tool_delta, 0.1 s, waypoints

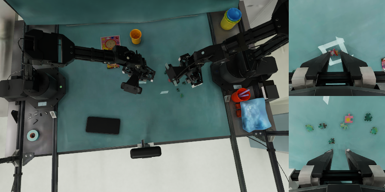R 202 821 280, 0 100 0, -39 0 92, 27. L -31 849 285, 0 100 0, -95 0 30, 23. Camera 861, -1 98 21, 100 1 0

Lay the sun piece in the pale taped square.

R500500500500500500499 L496501480503499496496
